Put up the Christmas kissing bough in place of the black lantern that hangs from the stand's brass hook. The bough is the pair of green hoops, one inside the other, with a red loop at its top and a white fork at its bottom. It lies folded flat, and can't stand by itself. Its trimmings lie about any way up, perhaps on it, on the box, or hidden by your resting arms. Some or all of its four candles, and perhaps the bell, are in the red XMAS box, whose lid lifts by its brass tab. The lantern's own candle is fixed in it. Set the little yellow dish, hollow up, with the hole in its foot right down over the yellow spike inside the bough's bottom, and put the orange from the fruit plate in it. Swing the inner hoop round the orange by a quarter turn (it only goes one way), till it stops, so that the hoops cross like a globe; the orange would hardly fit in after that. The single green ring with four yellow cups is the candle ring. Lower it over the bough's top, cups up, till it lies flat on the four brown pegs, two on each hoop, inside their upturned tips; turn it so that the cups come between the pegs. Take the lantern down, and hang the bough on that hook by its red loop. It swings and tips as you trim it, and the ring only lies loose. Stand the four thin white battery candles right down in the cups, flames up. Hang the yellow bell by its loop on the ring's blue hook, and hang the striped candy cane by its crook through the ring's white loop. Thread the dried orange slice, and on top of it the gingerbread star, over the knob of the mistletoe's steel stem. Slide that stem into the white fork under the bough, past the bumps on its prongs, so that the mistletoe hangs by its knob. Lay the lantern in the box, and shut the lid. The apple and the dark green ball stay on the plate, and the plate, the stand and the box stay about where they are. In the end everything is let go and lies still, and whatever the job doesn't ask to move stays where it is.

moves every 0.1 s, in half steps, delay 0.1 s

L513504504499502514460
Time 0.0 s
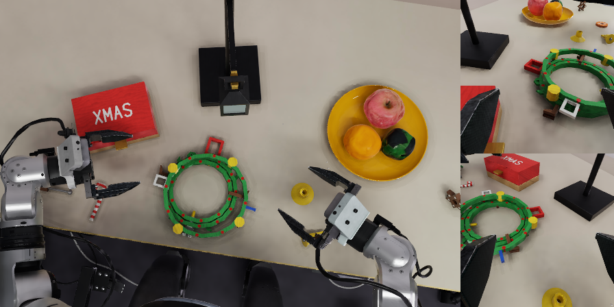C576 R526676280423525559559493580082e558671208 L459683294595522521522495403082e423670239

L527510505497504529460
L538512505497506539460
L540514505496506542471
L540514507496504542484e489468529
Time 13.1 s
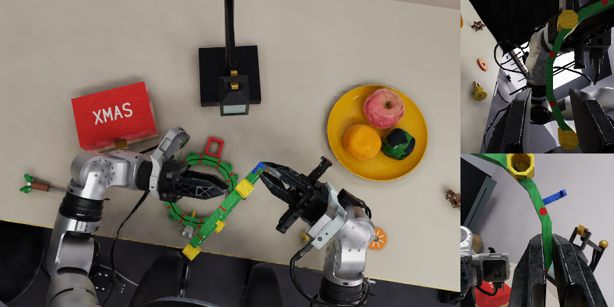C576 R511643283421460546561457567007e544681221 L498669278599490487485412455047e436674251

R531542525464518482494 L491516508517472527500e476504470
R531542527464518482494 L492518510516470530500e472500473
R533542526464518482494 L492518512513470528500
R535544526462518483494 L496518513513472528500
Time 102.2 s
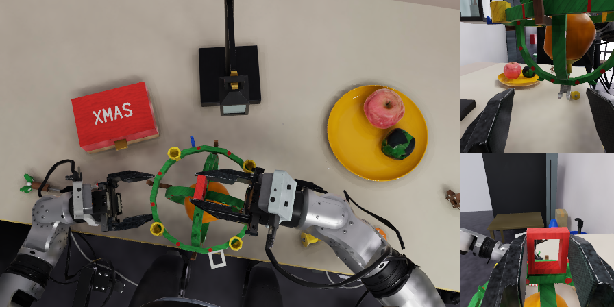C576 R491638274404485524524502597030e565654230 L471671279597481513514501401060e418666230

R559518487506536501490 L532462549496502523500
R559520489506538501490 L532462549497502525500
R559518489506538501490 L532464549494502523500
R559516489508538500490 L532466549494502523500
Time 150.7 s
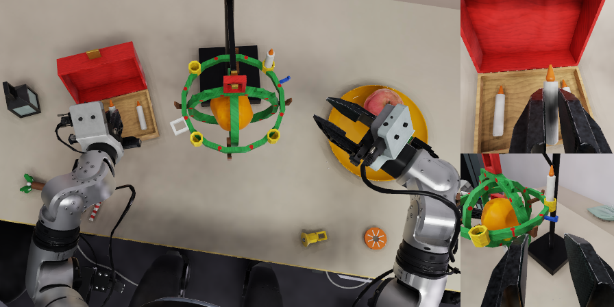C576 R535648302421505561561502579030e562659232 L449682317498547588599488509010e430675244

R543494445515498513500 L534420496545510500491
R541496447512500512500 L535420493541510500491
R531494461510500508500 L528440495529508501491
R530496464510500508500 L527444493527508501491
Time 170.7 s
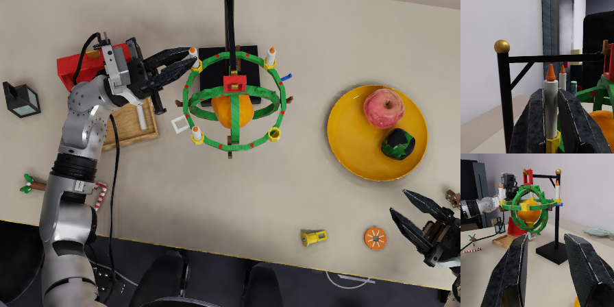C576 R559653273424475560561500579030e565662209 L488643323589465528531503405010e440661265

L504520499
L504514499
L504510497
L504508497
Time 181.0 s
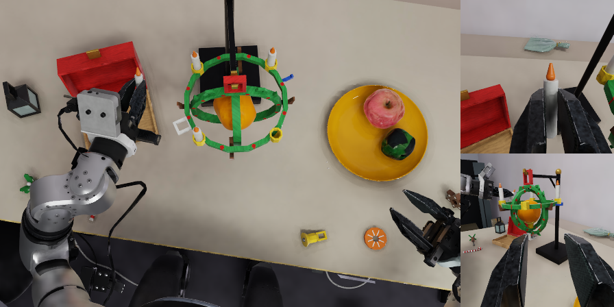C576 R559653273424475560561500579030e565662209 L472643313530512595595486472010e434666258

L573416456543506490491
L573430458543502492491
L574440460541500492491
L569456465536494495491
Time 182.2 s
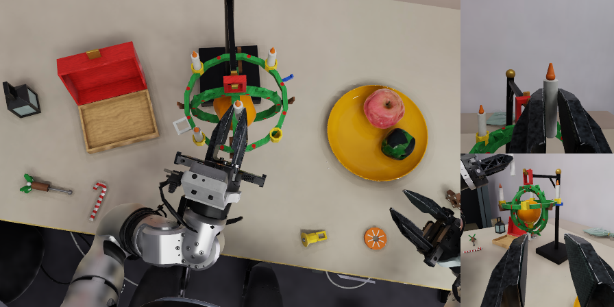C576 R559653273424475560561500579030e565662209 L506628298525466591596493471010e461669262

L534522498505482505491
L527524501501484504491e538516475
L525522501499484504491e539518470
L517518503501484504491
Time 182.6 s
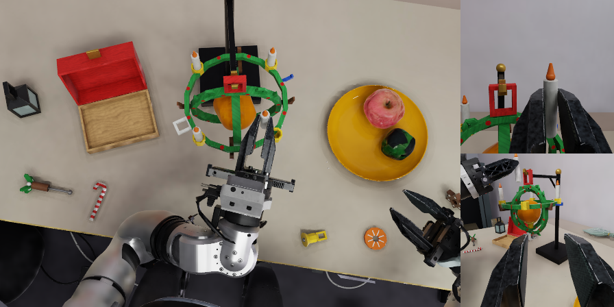C576 R559653273424475560561500579030e565662209 L513632296519466592597494478010e468670260

L513514504501486506491
L511514504501490504491
L511512502500492502491
L511510502500492502491e518512478
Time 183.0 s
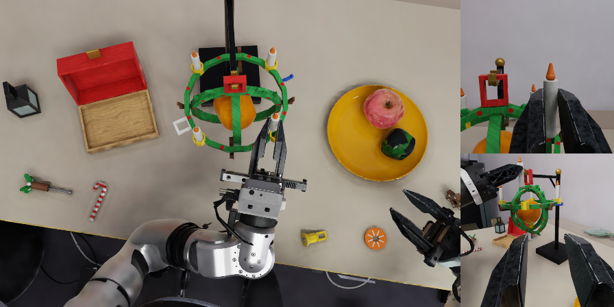C576 R559653273424475560561500579030e565662209 L515634297514466593599498484010e472672257

L510510500500492500491e521512474
L505508503500492502491
L501504504500494502491
hold
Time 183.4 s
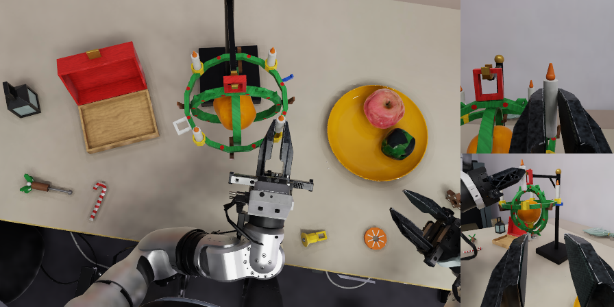C576 R559653273424475560561500579030e565662209 L517635297512466593599498487010e474673255

hold
hold
hold
hold
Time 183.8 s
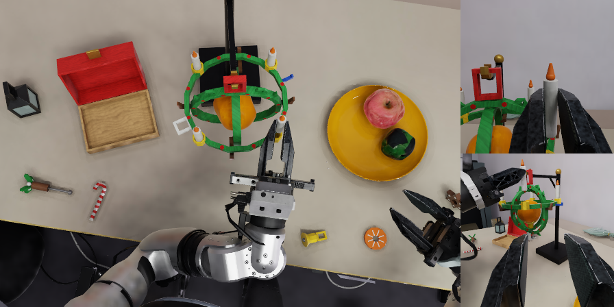C576 R559653273424475560561500579030e565662209 L517635297512466593599498487010e474673254

hold
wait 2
L498510500502500500491
L496520501506500501491
L498526498
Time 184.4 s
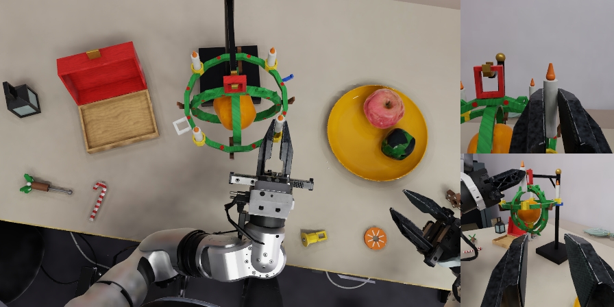C576 R559653273424475560561500579030e565662209 L516637297510466593599498488010e473674254

L502526498
L504516497e497514484
L500512500e497512484
L496510503
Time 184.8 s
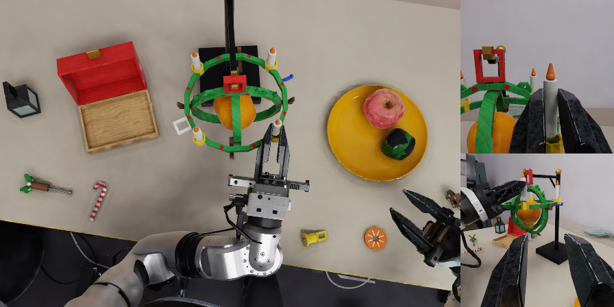C576 R559653273424475560561500579030e565662209 L516642297511465593599499488010e471676252

L496508503
L498512502
L502512498
L504516497
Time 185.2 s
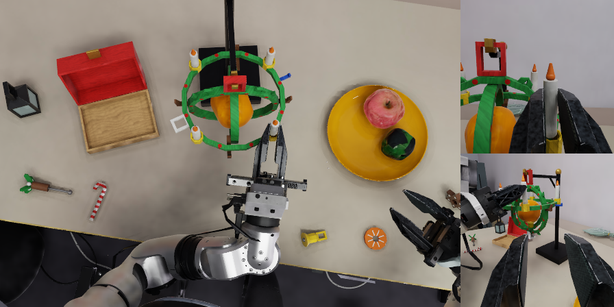C576 R559653273424475560561500579030e565662209 L516643298511464593599498488010e470677251

L504514497
L504510497
L502504498
hold
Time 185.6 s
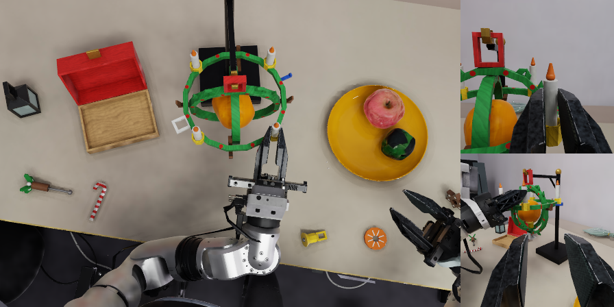C576 R559653273424475560561500579030e565662209 L516645297511464593599498487010e470677250

hold
hold
L500500498500500500514
L500500498500500500513
L500500500500500500510
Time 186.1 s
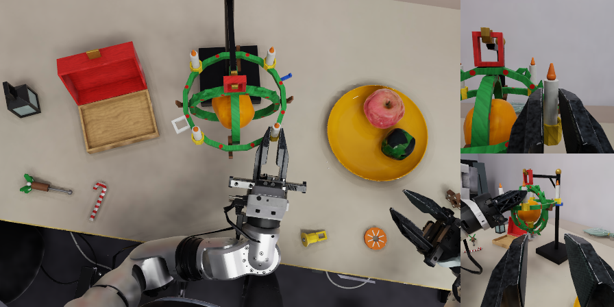C576 R559653273424475560561500579030e565662209 L516645297511464593599499488021e470678250

hold
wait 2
L499502474
L496506446
L519504450499514506517
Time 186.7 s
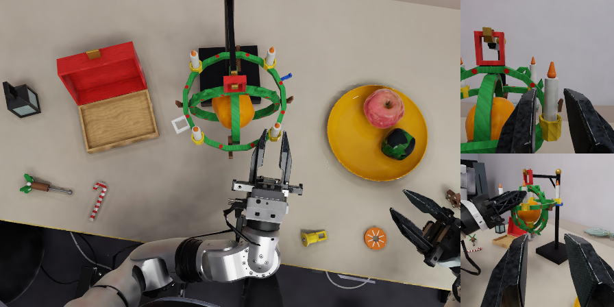C576 R559653273424475560561500579030e565662209 L516646294511465593599498488022e469678250

L543496467500526512517
L561498488497536517509
L564504496494540520500
L558516497490542520500
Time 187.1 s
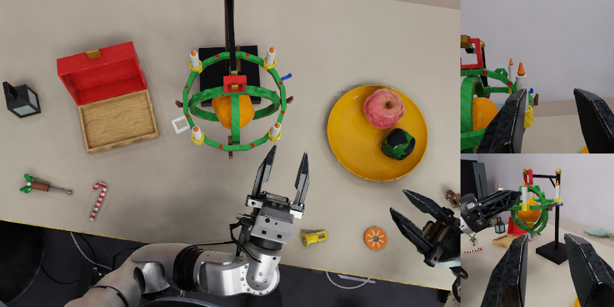C576 R559653273424475560561500579030e565662209 L524645289531466589595507470038e469678250

L548526497486540521500e489498508
L537540493482538522500e482504501
L527548491480536522500
L514560487478536523500
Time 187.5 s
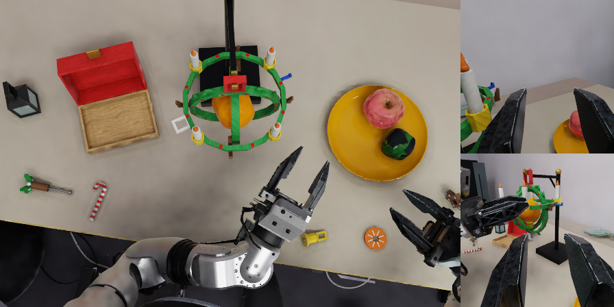C576 R559653273424475560561500579030e565662209 L531653288557482580582516445038e465678251

L506566480475534521500
L499572476473534521500
L498570470471532520500
L495570464472532522500
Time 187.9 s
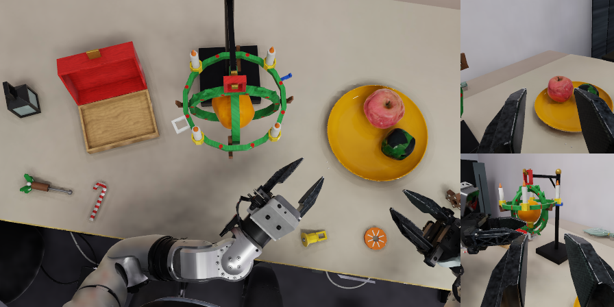C576 R559653273424475560561500579030e565662209 L531665284572502569568517429038e458679251

L496568460474532523500
L496566456476532525500
L497564452476532525500
L496564446476532525500
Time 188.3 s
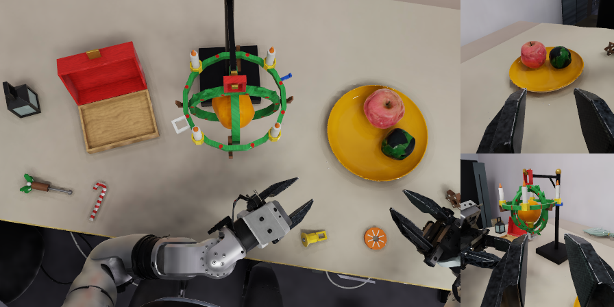C576 R559653273424475560561500579030e565662209 L530677277582522553550515415038e452679251

L495564442476534525500
L491568441476532525500
L490564445478528523500
L491552453481522516500
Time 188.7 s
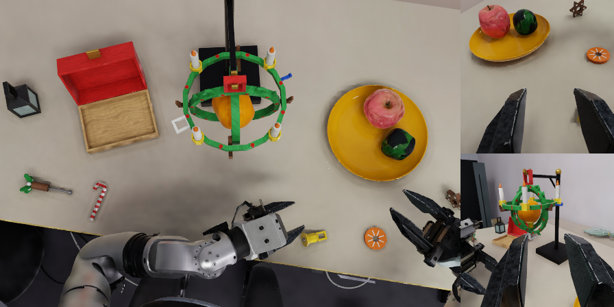C576 R559653273424475560561500579030e565662209 L529688268585539534533511406038e449678252

L491544461484516511500
L490538469486512511500
L491530475489510508500
L494524479491508506500
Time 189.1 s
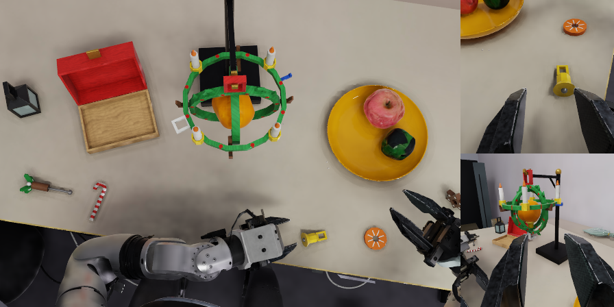C576 R559653273424475560561500579030e565662209 L527693263585545526526507404038e447678251

L493522483491506506500
L495516487493506503500
L496516489493504503500
L496516489493504503500e496504491
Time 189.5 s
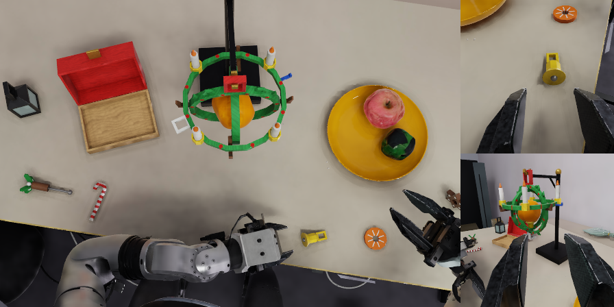C576 R559653273424475560561500579030e565662209 L526696260585549521522504403038e446678251

L496516489493504503500
L495512493494504503500
L496506501
L498504502
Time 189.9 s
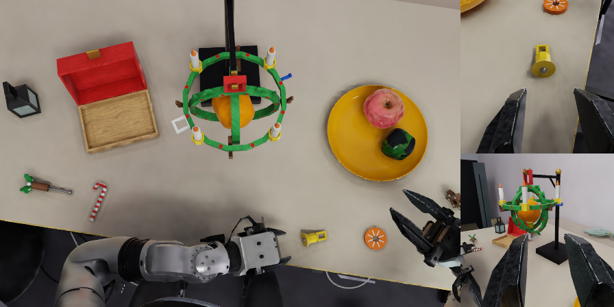C576 R559653273424475560561500579030e565662209 L526698258584551517519501402038e446678250

hold
hold
hold
hold
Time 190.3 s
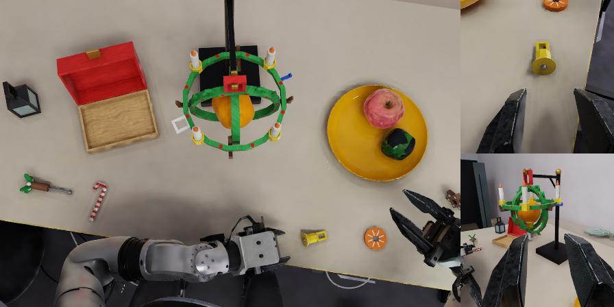C576 R559653273424475560561500579030e565662209 L526699259584551517519501402038e445678250

hold
hold
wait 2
L515508503500498500500
L528514509
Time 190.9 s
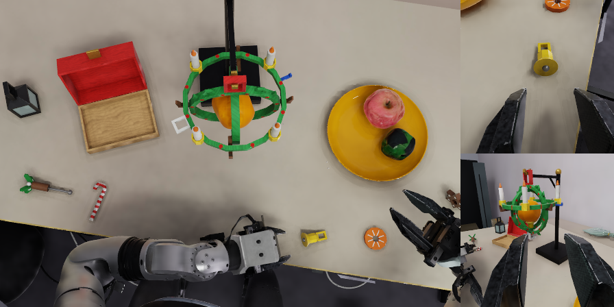C576 R559653273424475560561500579030e565662209 L527699259584551517520500402038e447679250

L530518511500498502500
L525518512
L520516508501498504500
L518512507
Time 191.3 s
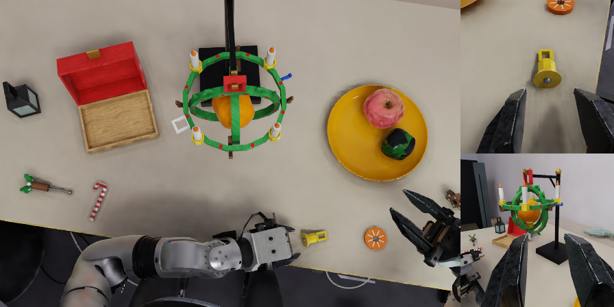C576 R559653273424475560561500579030e565662209 L532702260583552518521500402038e451679251

L515510505
L513510506
L515508503
L515508503
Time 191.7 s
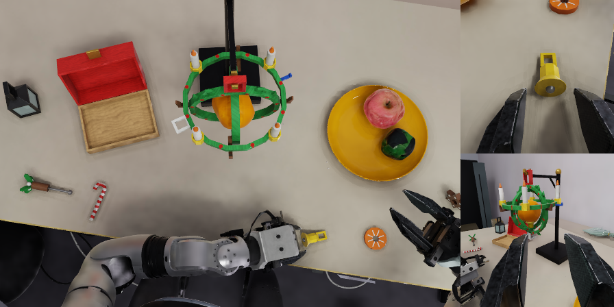C576 R559653273424475560561500579030e565662209 L534703261583553518521500402038e454679251

L511506502
L507504503500500500462
L502500502500500500462
L502498500502500500476
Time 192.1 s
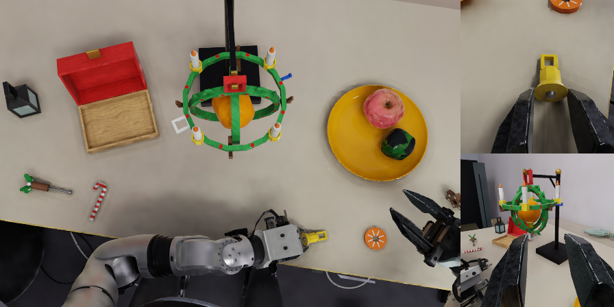C576 R559653273424475560561500579030e565662209 L535704261583553518521500402026e455679251

L502498500502500500476
L502498500502500500476
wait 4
L500472502
L500444502502500498490
R491512506488500510500 L501438514506492489490
